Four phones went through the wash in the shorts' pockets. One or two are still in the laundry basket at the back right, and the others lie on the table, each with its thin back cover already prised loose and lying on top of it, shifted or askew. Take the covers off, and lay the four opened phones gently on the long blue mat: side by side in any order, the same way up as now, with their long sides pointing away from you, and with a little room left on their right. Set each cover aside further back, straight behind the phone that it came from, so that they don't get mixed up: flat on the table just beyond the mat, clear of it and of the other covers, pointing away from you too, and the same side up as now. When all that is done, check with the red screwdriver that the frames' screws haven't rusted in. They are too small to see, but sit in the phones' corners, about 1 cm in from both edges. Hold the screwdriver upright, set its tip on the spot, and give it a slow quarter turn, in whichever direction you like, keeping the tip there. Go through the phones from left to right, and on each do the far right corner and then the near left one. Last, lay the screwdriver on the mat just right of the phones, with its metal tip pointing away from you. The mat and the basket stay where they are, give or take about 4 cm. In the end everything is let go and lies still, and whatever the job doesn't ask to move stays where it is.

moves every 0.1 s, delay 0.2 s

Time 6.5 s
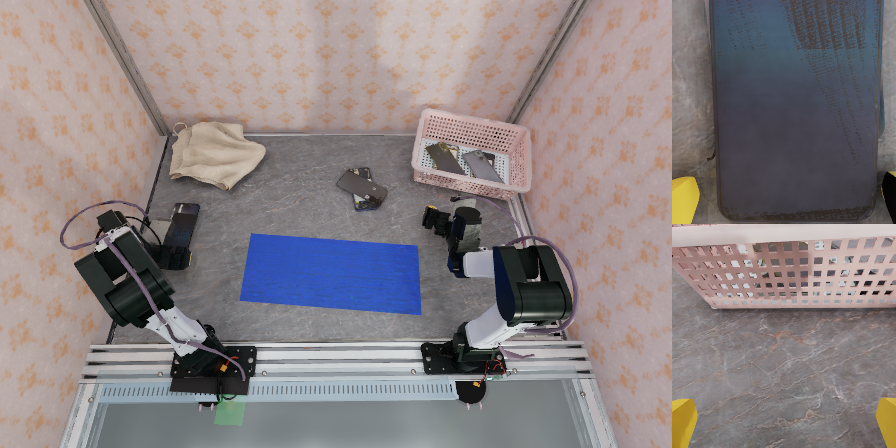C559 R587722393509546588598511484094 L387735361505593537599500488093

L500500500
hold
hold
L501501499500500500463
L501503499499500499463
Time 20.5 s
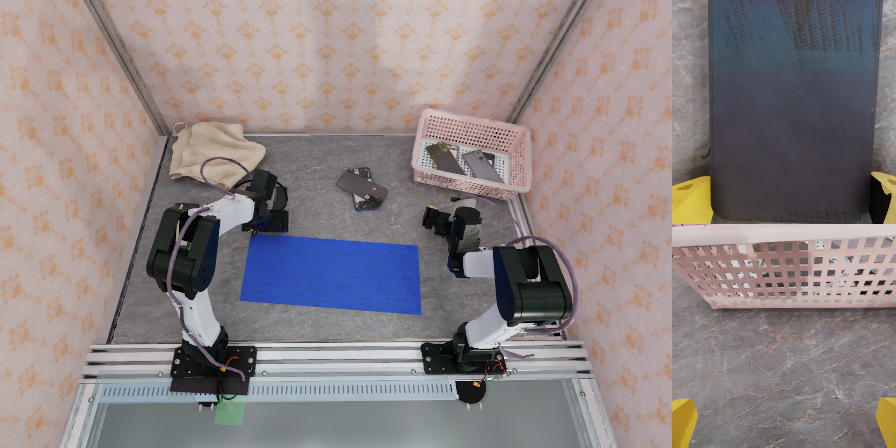C559 R587722393509546588598511484094 L455735387502594534600498499076

hold
hold
hold
hold
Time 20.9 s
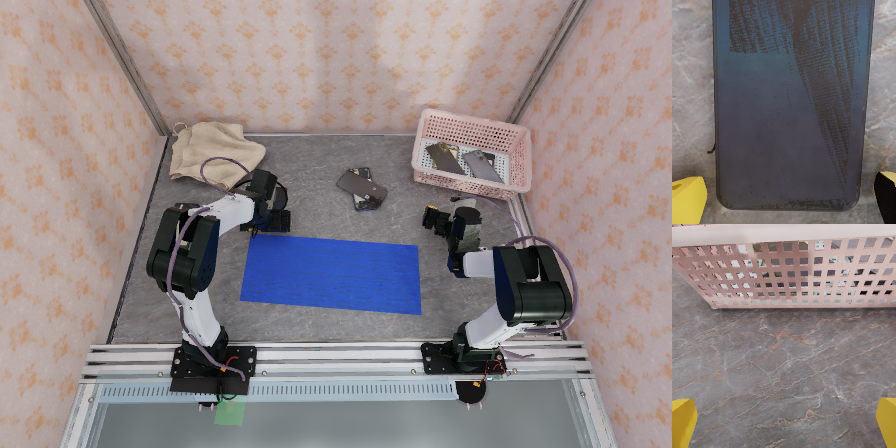C559 R587722393509546588598511484094 L455735387502594534600498499085

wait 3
L501491503502500500500
L502482505504500499500
L502468509507500499500
L502454513510500498500
L493444512510500500500
L485440510509500501500
L472453505506501502506
L461467500503501503506
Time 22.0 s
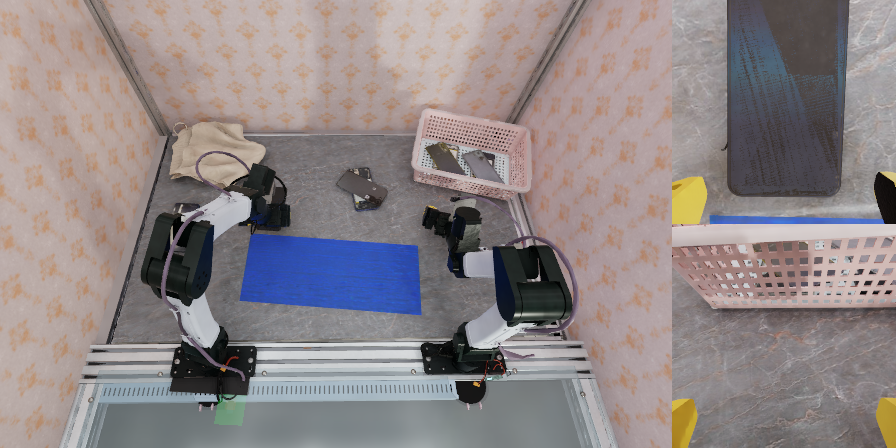C559 R587722393509546588598511484094 L455724389504591541600497498085

L456485496499502503500
L458497493498503502500
L461503494498504500500
L462505494498505500500
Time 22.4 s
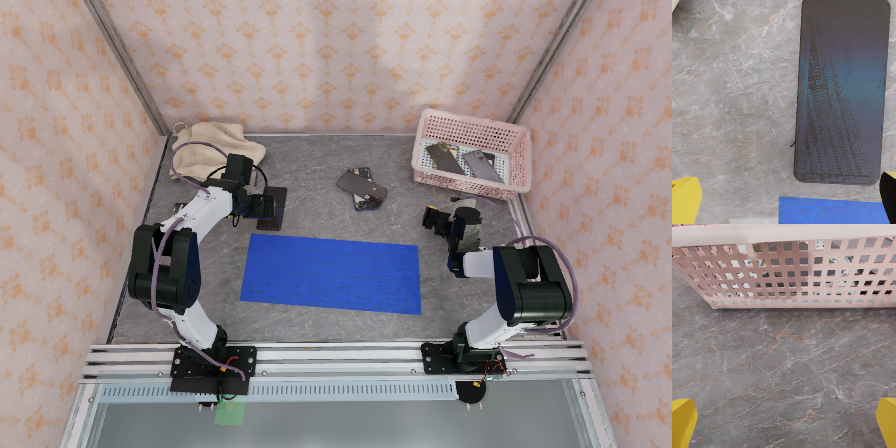C559 R587722393509546588598511484094 L441719390499591542600500501090

L462503497500505499500
L462503499500506499500
L462502501501506499500
L461499504502506500500
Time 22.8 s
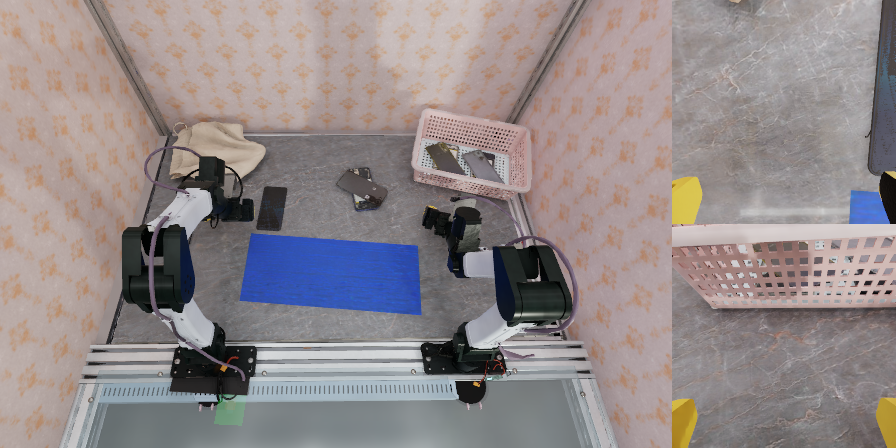C559 R587722393509546588598511484094 L426722388499592539600500502090

L462495506503506500500
L463491509504506501500
L462487510505506501500
L461484510505506501500
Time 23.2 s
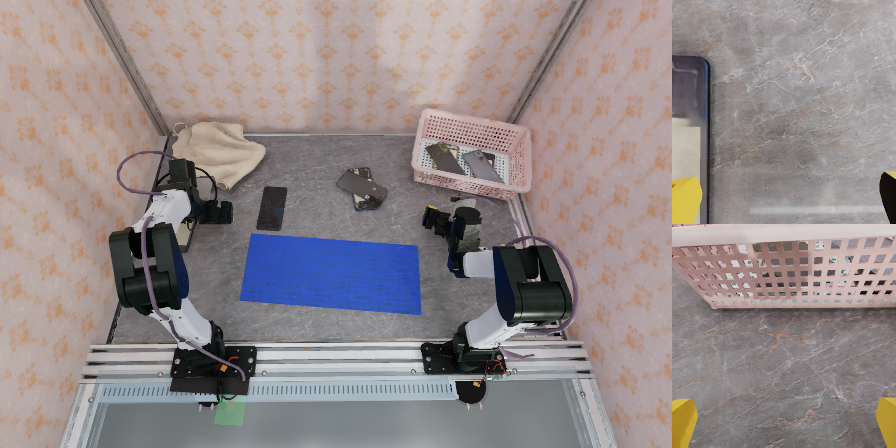C559 R587722393509546588598511484094 L412723386499592539600501501090

L460491506504506500500
L464498503502506500500
L476502502501506499500
L486508502500506499500
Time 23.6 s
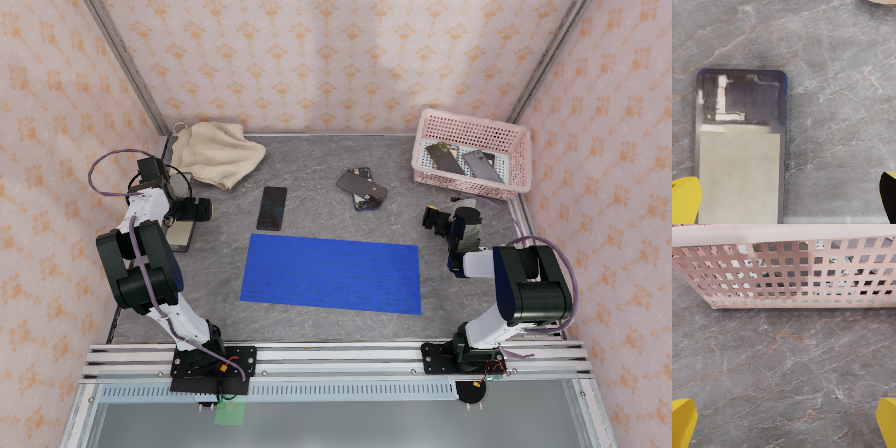C559 R587722393509546588598511484094 L399720387497590543600503501090

L492509504500506499500
L493511504500505500500
L492511504501504500500
L493509505502503500500
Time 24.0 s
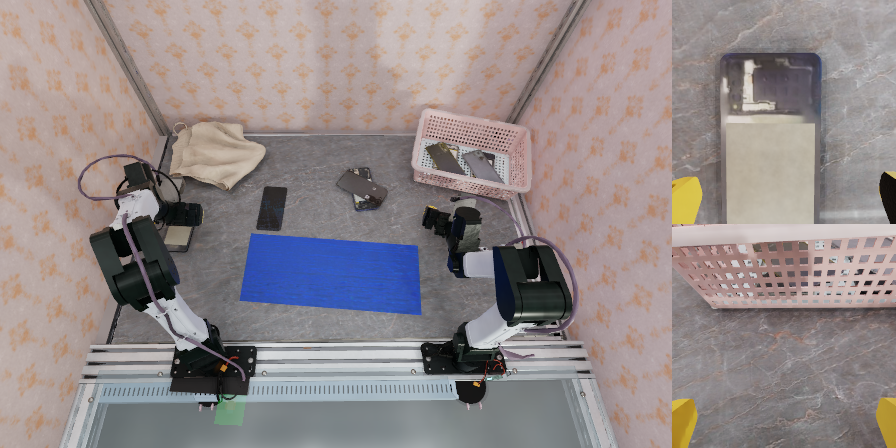C559 R587722393509546588598511484094 L394724385499591540600502497090

L494507505502502500500
L496509504
L497511503
L497512502
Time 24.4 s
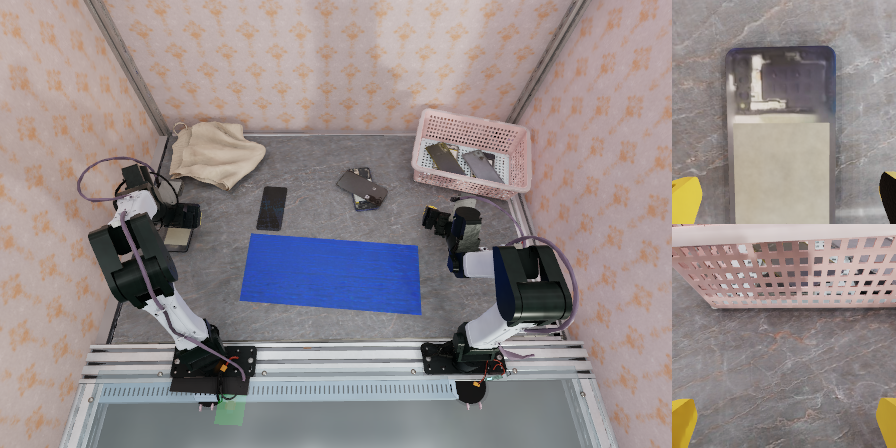C559 R587722393509546588598511484094 L392725386498591541600504496090

L496513502
L496511503501502500500
L497508504
L498505504
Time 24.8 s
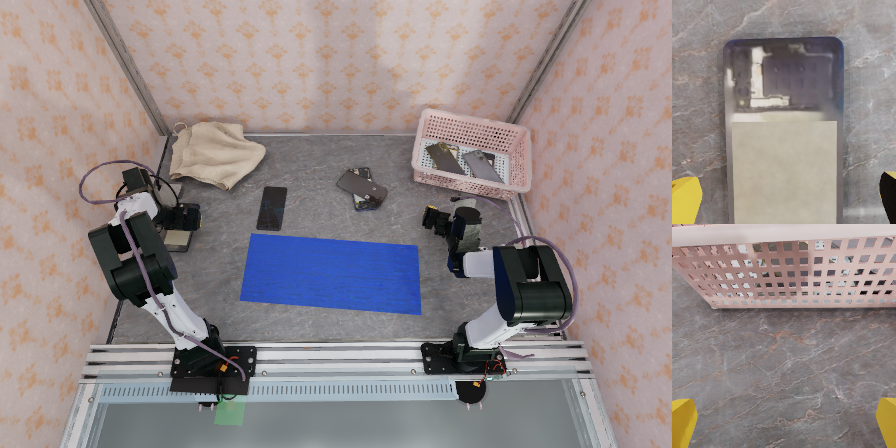C559 R587722393509546588598511484094 L391728385498592540600504496090

L499504503
L499504503
L499504503
L499503503
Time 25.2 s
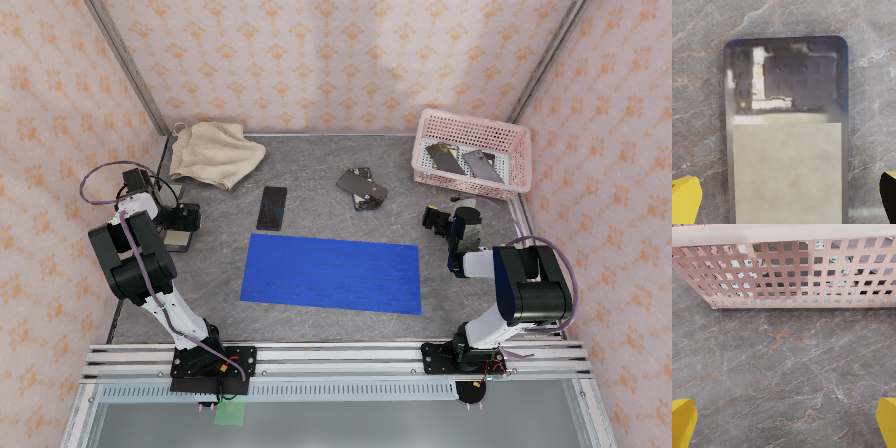C559 R587722393509546588598511484094 L391729385498591540600504495090

L499503503
L499503503
L499503503
L499503503
L499503502
L499502502
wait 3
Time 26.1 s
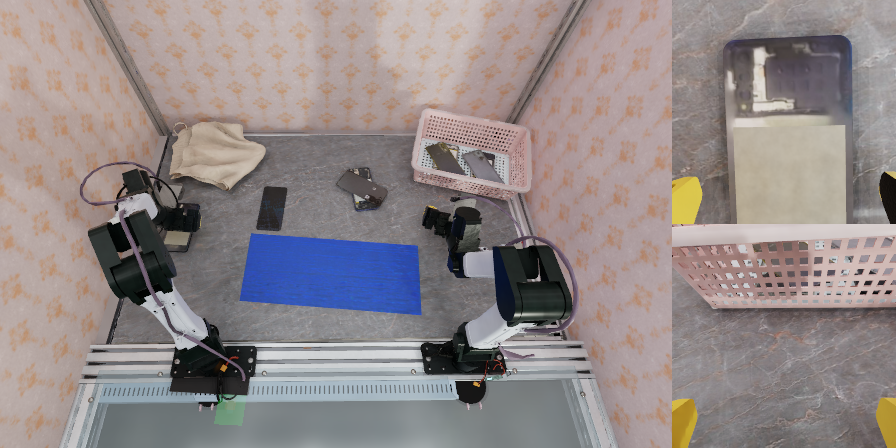C559 R587722393509546588598511484094 L391729386498591541600504495090

L501504500
L501506500499500498500
L501508499
L501509498498500498500
L501507498498500499500
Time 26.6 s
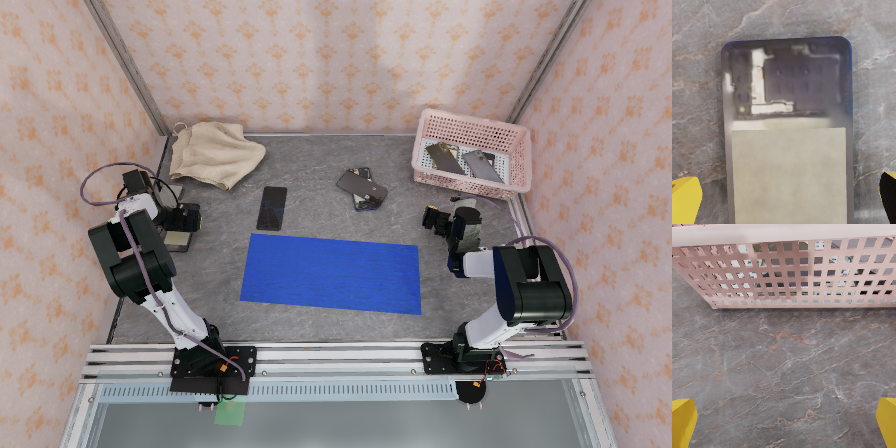C559 R587722393509546588598511484094 L391731386499592540600503495090

L501506498
L501507498498500499500
L501509498497500499500
L502509498497500498500
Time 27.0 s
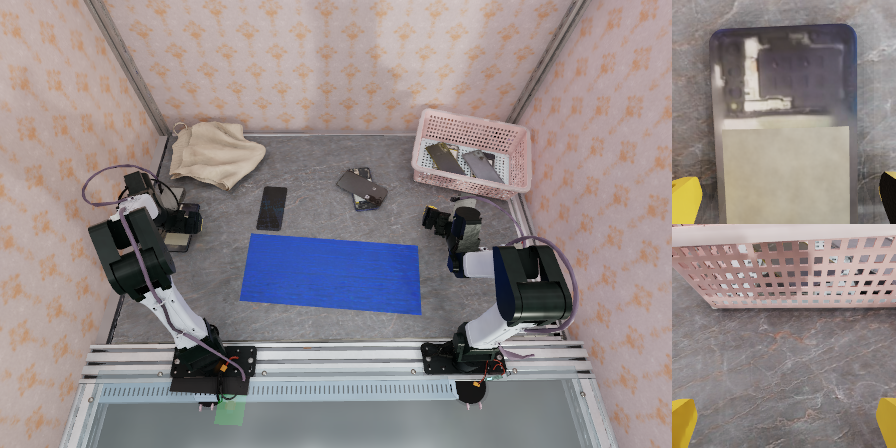C559 R587722393509546588598511484094 L391733385500592539600502495090

L501508498497500499500
L501506498
L501507498498500499500
L500500500500500500500
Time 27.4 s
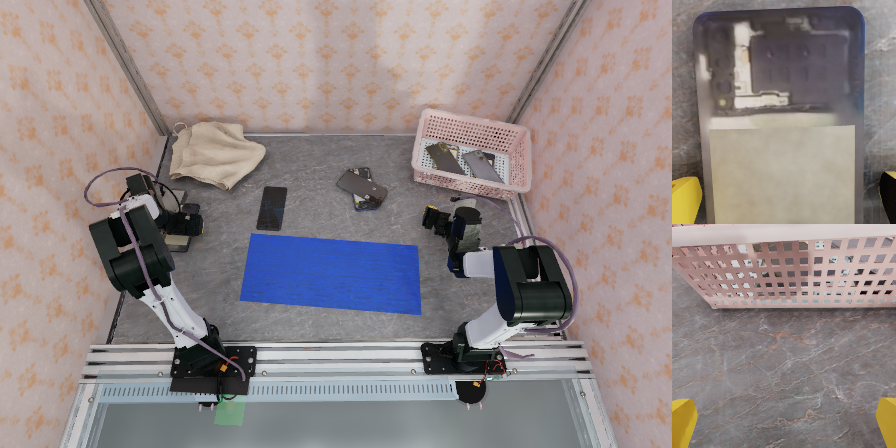C559 R587722393509546588598511484094 L391735385502593537600501495090

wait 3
L500500500500500500466
L500500499500500500466
L501500499500500500481
L501501499499500500482
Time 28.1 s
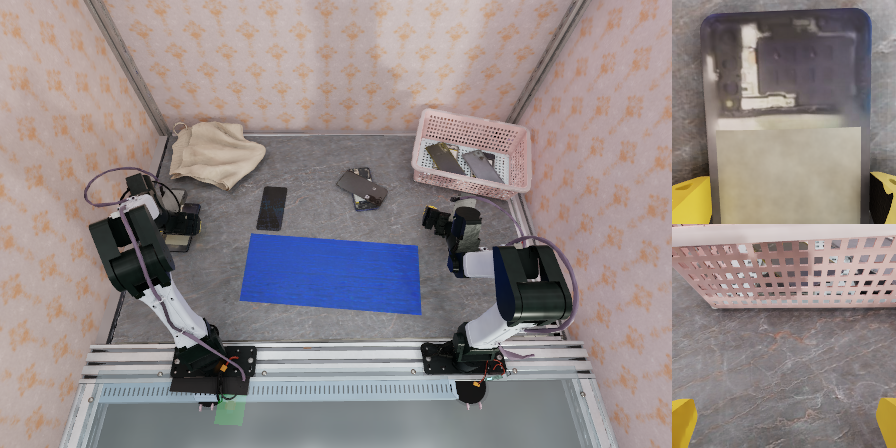C559 R587722393509546588598511484094 L391735385501593537600501495075

L501501499499500500482
L501501499499500500482
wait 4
L500493501501500501490
L499486503503500501490
L497472507506500503490
L495458510508500504490
L502446507508500504490
L509435505507500503490
L520440497506499502490
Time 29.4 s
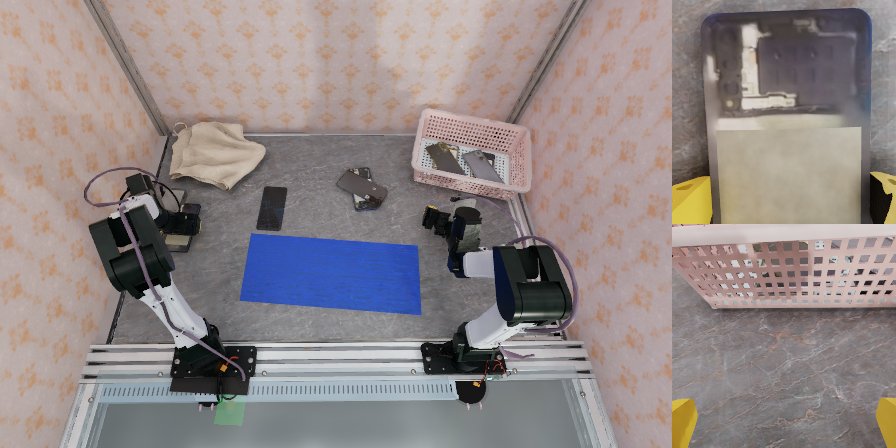C559 R587722393509546588598511484094 L391734385502593537600500495075

L529453489504499501490
L539472483
L542488478
L542495478500496501490
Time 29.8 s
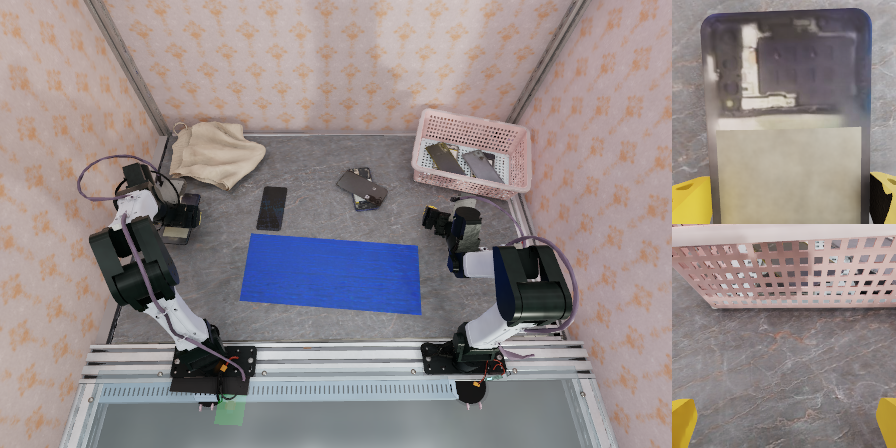C559 R587722393509546588598511484094 L398721384501591541600502492075

L539493481502495502490
L536487485504494502490
L534484489506494503490
L533483491507494502490
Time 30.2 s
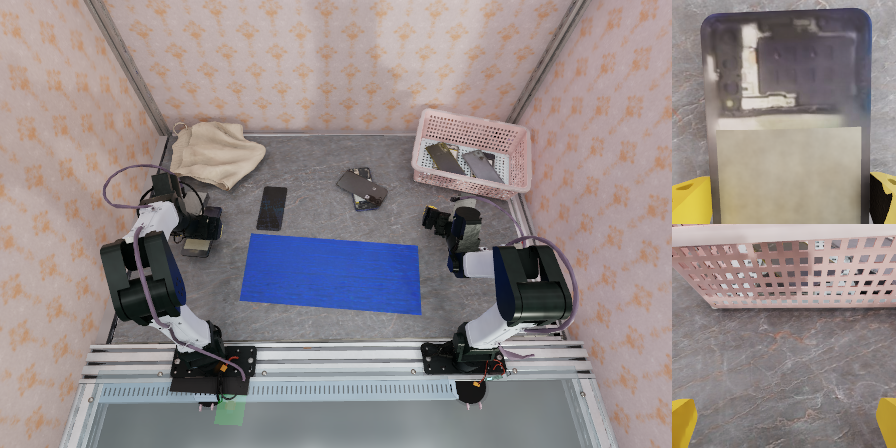C559 R587722393509546588598511484094 L414726374504594534600499491075

L533484490507494502490
L533484489508494502490
L533483489508494501490
L534482489509494501490
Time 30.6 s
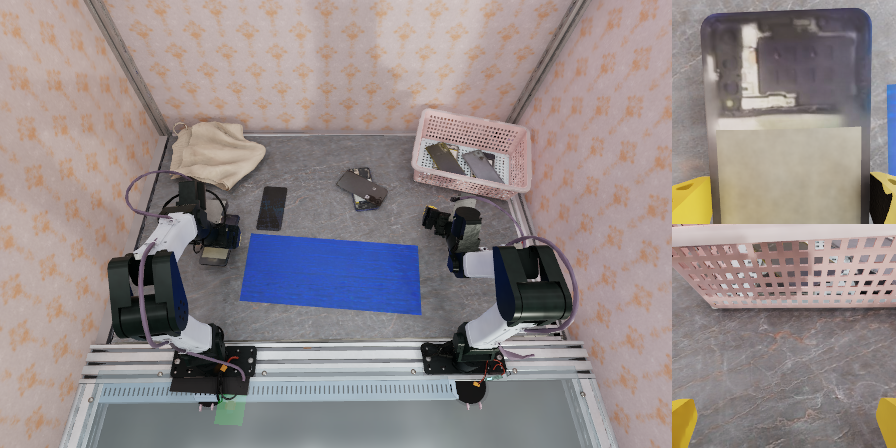C559 R587722393509546588598511484094 L428726369505594533600499490075

L533481489509493501490
L533482486508493500490
L531482484507493500490
L528488482506493500490
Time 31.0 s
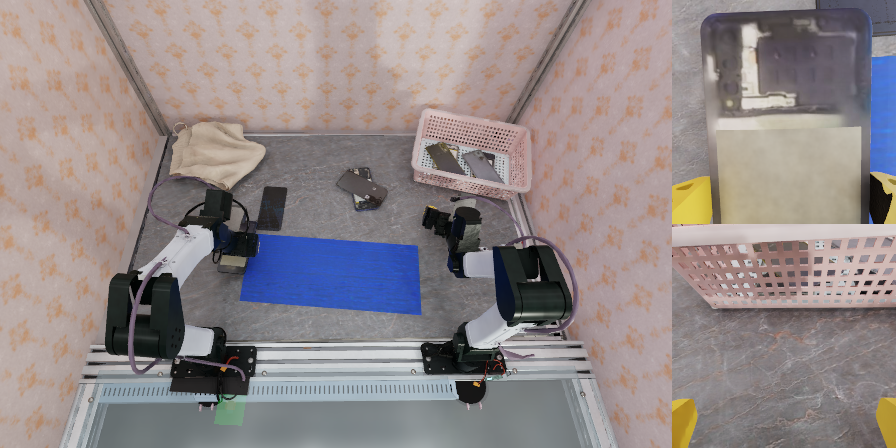C559 R587722393509546588598511484094 L439724364505593536599499489075

L523494481504493500490
L514497484504493500490
L507500490505492500490
L503501496506493500490
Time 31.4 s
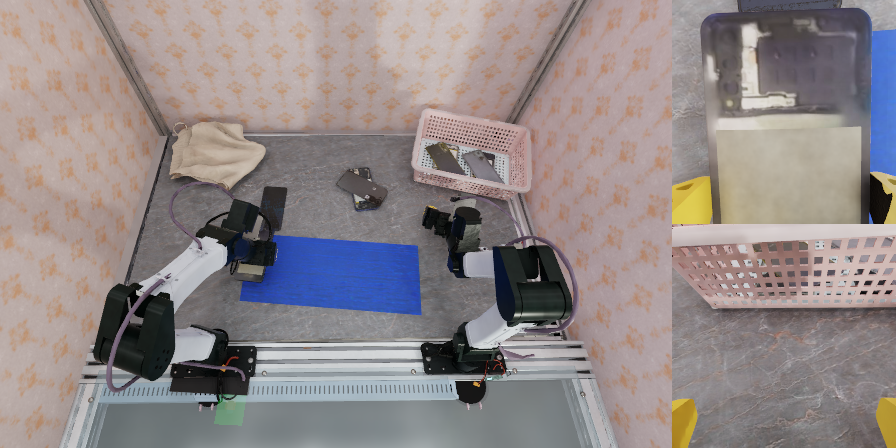C559 R587722393509546588598511484094 L451724358507593537599498488075

L503501500508494500490
L505498506510495499490
L505495509511495498490
L505493511511495498490
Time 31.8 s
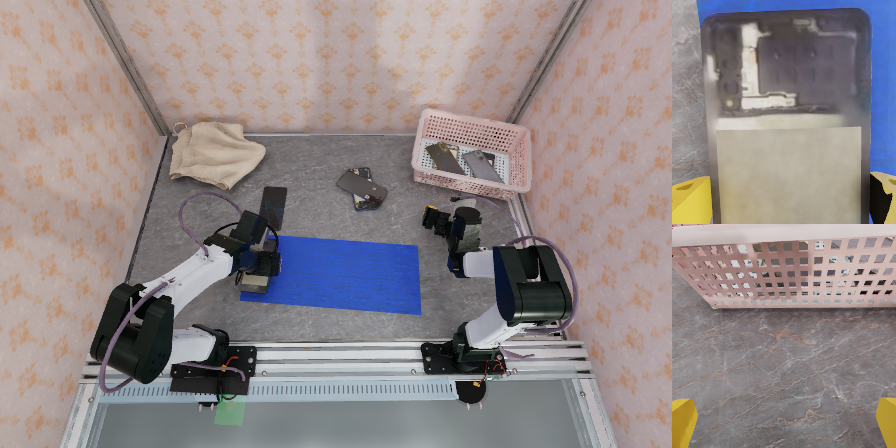C559 R587722393509546588598511484094 L453729352505594533600499490075

L504492511511496498490
L504493511510496499490
L503494510509496499490
L502494511508497500490
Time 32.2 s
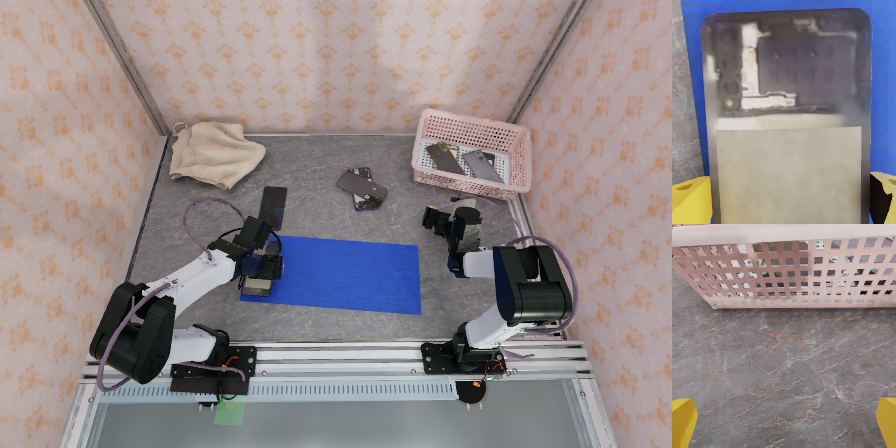C559 R587722393509546588598511484094 L454731351505593535600498491075

L501493511508497500490
L500492510507497500490
L500492509507497500490
L500492509507497500490
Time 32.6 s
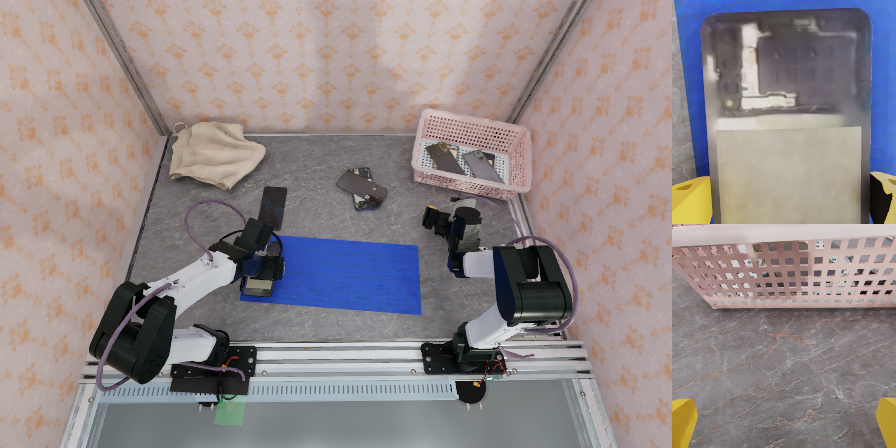C559 R587722393509546588598511484094 L455732352506593537600497492075

L500492509507497500490
L500492509507497500490
L500492509507497500490
L500492509507497500490
L500492509506497500490
L500491509507497500490
L500491509507497500490
L500491509507497500490
L500491510507497500490
L500491509507497500490
L500492509506498500490
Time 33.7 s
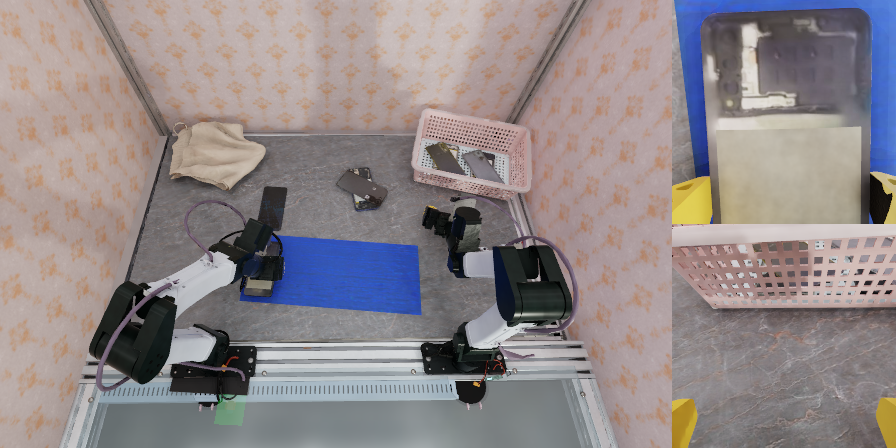C559 R587722393509546588598511484094 L455732352505593537600497493075

L500492508505498500490
L500492507505498500490
L500492507505498500490
L500492507505498500490
L500492507505499500490
L500492507505499500490
L501493507505499500490
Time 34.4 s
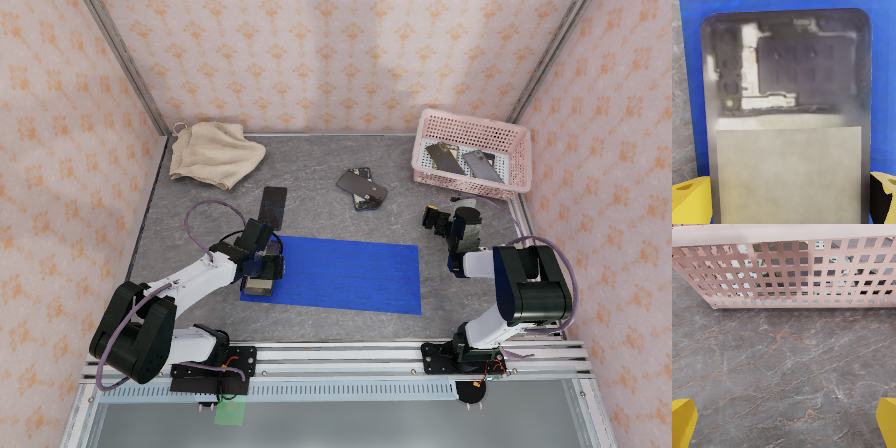C559 R587722393509546588598511484094 L454732352505592538600498493075

L501493507505499500490
L501493506505499499490
L501493506504499499490
L501493505504499499490
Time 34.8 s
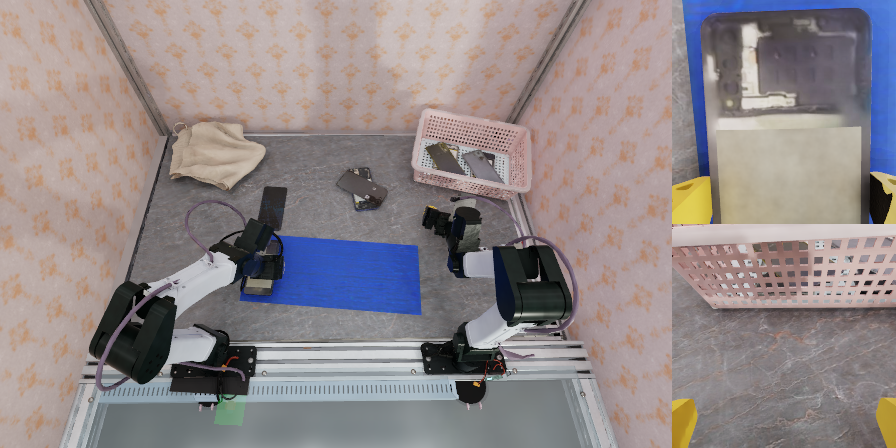C559 R587722393509546588598511484094 L454731352504592539600498493075

L501493505504499499490
L500496504503499500490
L500499504502499501490
L499501503501499501490
L499504502500499501490
L499506501499499502490
L499506501499499502490
L498506501498499502490
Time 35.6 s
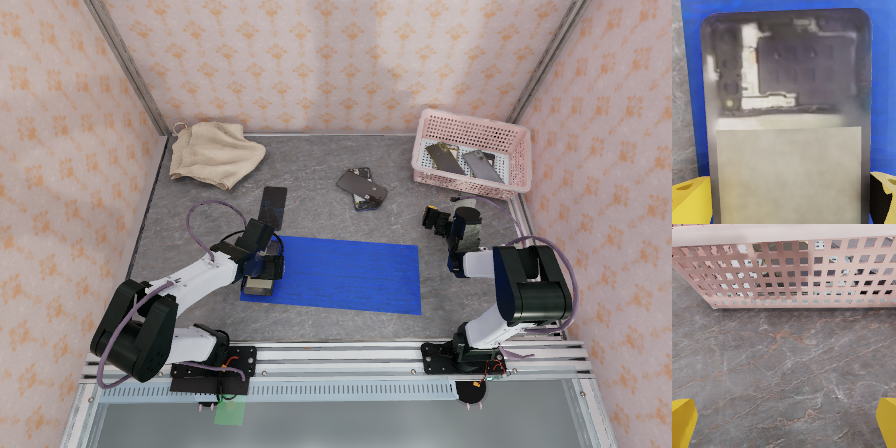C559 R587722393509546588598511484094 L454733352503593537600499493075

L498505501
L498506500499499502490
L500500500500500500490
hold
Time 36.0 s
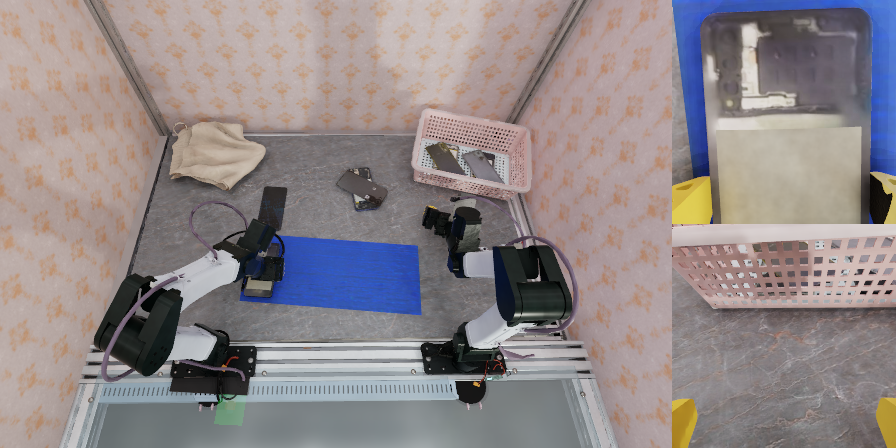C559 R587722393509546588598511484094 L454734352502594535600500493075

hold
hold
L500500500500500500514
L500500500500500500511
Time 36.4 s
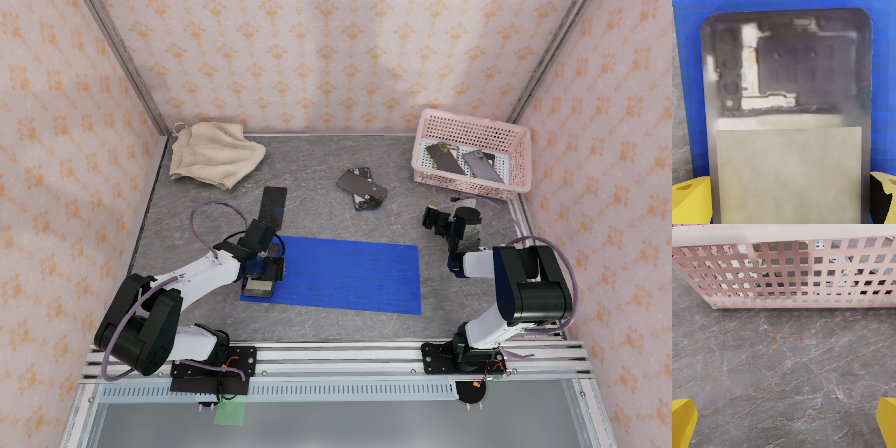C559 R587722393509546588598511484094 L454734352502594535600500493075

L500500500500500500509
hold
hold
hold
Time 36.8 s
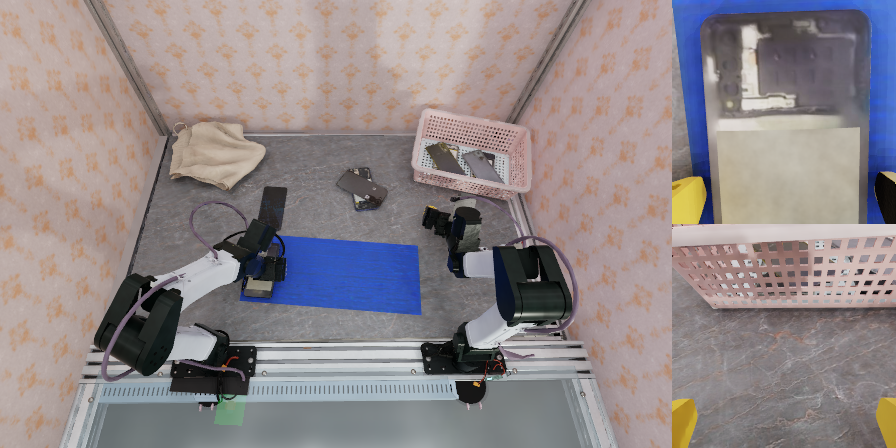C559 R587722393509546588598511484094 L454734352502593536600500493086

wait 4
R499493504501499500500 L502492503502500499500
R497486507503498500500 L503484506505500497500
R491475513502495498500 L502470510507500497500
R484465519502491496500 L501457513509500496500
R477458522499486494500 L491452513508499498500
R469460520496482493500 L480454509506498501500
R464470517490479491500 L466466504503497503500
R462478513486477490500 L460475502501497503500
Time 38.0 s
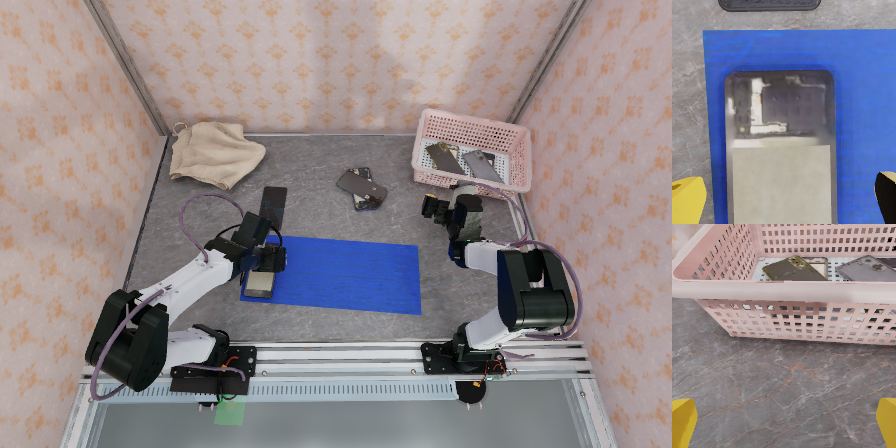C559 R582710401503543590599508493094 L453721357505589546600497495086

R462484510484477489500 L457481501500498503500
R462488508483476489500 L459482502501499502500
R460494506481475489500 L461480503502501501500
R459500505480474489500 L463479505504502500500
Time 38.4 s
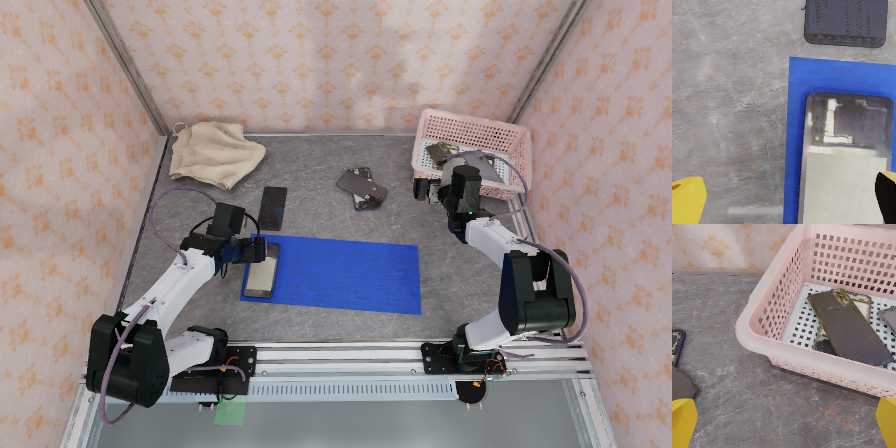C559 R572698408490549587599499512094 L438717359497588547600500505086

R458506504480473489500 L463479505504502500500
R458509502480472489500 L464480505504502500500
R458513501480471490500 L465480505504503500500
R457515500480471491500 L465481506504503500500
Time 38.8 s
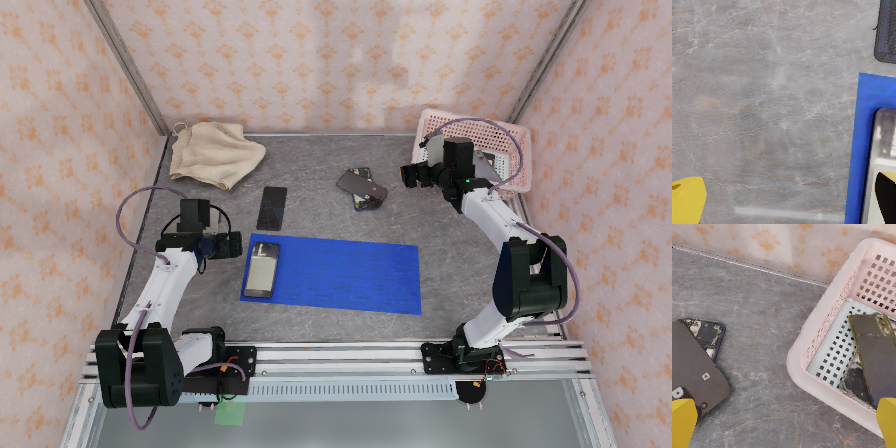C559 R561693415477561576593493535094 L423713360493587549599501512086

R457518497481471492500 L480491501501504499500
R457520495481471492500 L495501497498506498500
R458524493481471492500 L505503496498506498500
R462526492482472493500 L507502497498505498500
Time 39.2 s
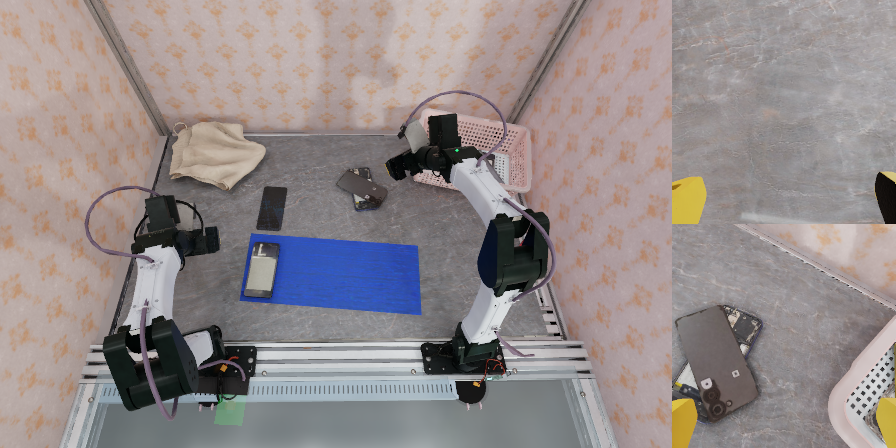C559 R549693420465572560581491558094 L413710360490585551599502515086

R471525488484478495500 L506502497498504498500
R477526484485481496500 L505502497498504498500
R481524484486484497500 L505502497498504497500
R481521487488486498500 L505502497498503497500
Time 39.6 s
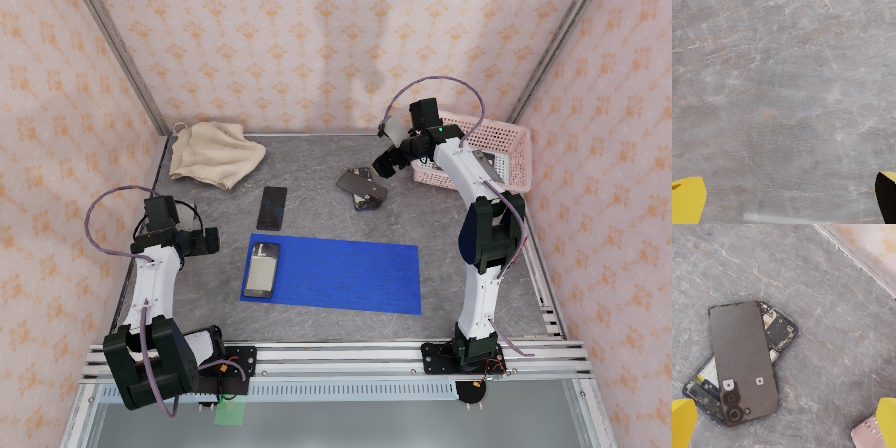C559 R540698422459580544567494574094 L413710360491585551599502513086

R482520488489487498500 L505502497498503497500
R484519487489489499500 L505502497498503498500
R485517487490490499500 L505502497498503498500
R488515487491492499500 L505502497498503498500
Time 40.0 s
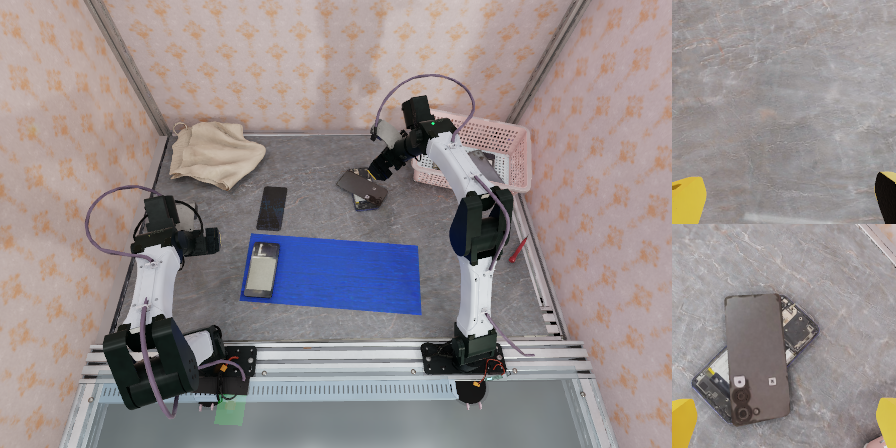C559 R537701423457583536560496580094 L414711360492585551599502513086

R491516485491493500500 L505502497498503498500
R493517484491494500500 L504502496498503498500
R494517485492495500500 L504501497498502498500
R494517486492496500500 L504501497499502498500
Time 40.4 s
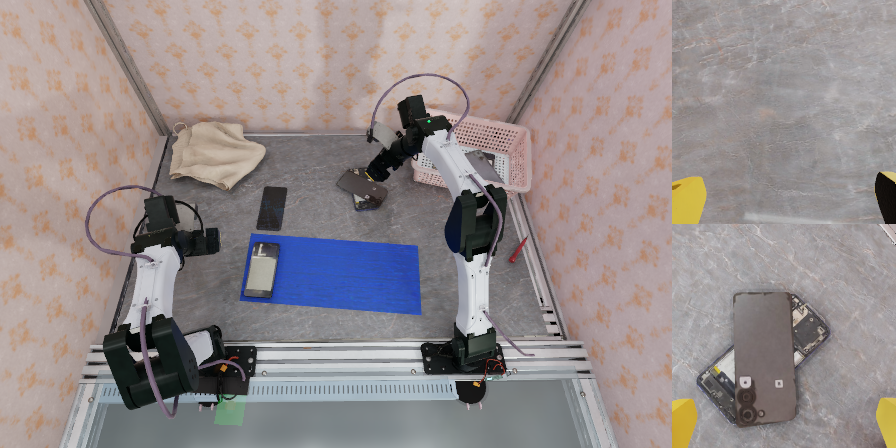C559 R535702422457584532557498582094 L414711360492586551599502512086

R494517487492496500500 L504501498499502498500
R494517487492496500500 L503501498
R494517487492496500500 L503501498
R495517487492497500500 L504501498
R495517487492497500500 L504501498
R495515488493497500500 L503501498
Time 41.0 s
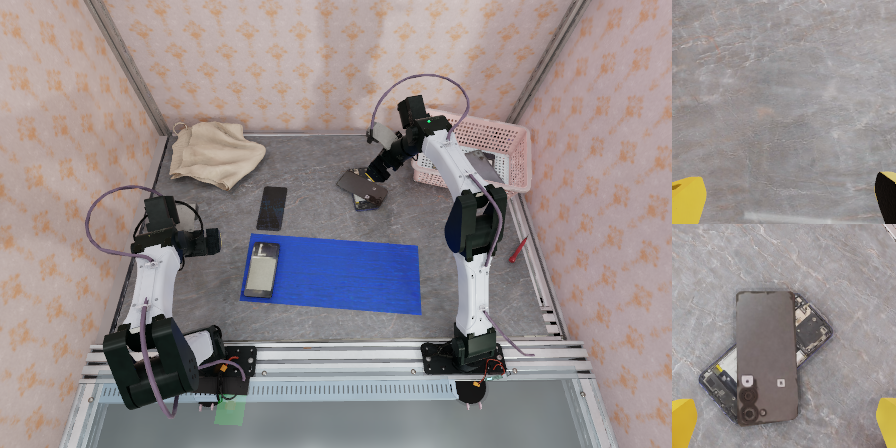C559 R535703422456584531556499583094 L414711360493586551599502511086

R495513489494497500500 L503501498
R495512489494497500500 L503501498
R496512490494497500500 L503501498
R496512490494498499500 L503501498
R496512490494498499500 L503501498
R496511491495498500500 L503501498
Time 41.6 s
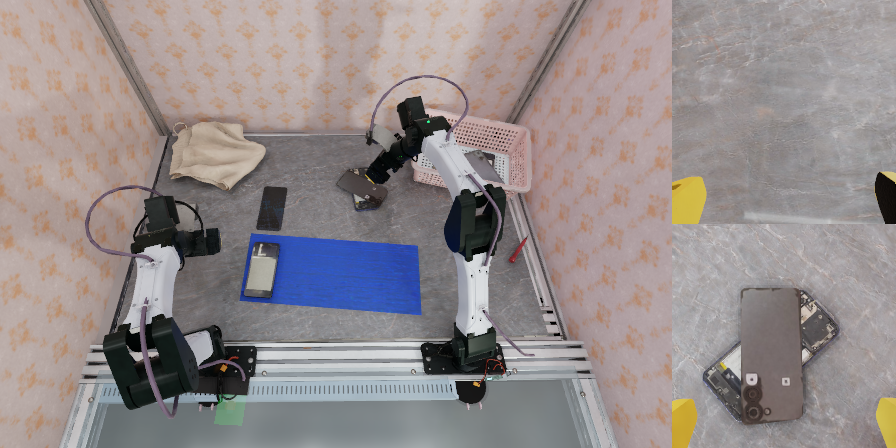C559 R535704421456585529555500583094 L414711360493586551599502511086

R496510491495498500500 L503501498
R496510492495498500500 L503501498
R496510492495498500500 L502500498
R496510492495498500500
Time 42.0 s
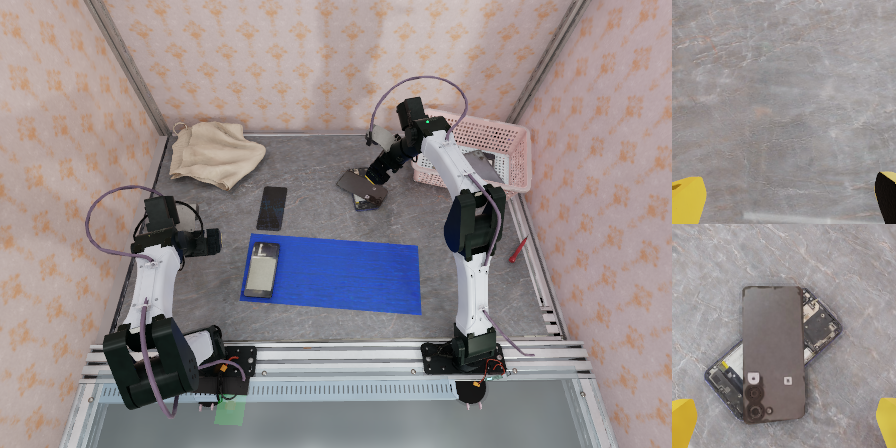C559 R535704421456585528555501584094 L415711360494586551599501510086

R496510492495498500500
R496510492495498500500
R497509493496498500500
R497505495
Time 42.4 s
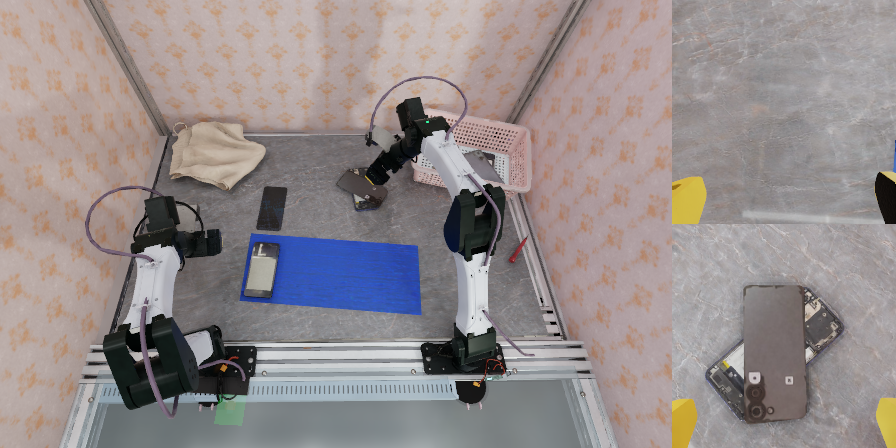C559 R534705420456586527555502584094 L415711359495586550600500510086

R499502497
R500501498
R500501498
R500501498
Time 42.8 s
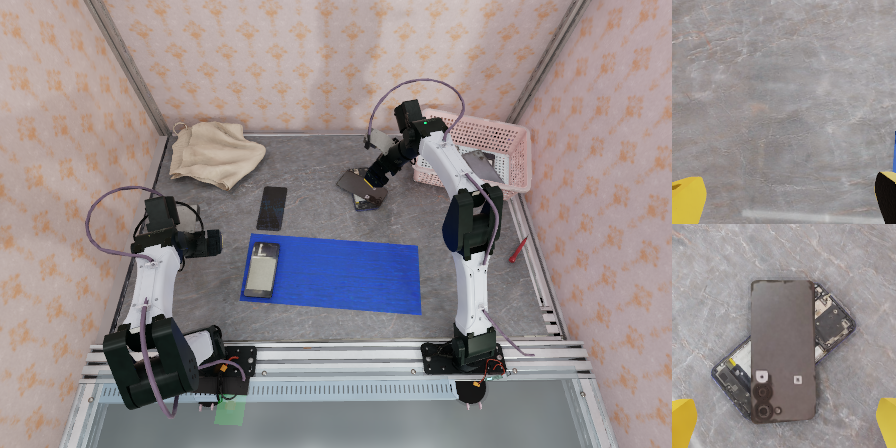C559 R534706419455586525554504584094 L415711359495587550600500510086

R496504497504499500500
R492507496508499500500
R493515499509499500500
R494504510513500502500
R497485520516501503500
R500484522515502503500
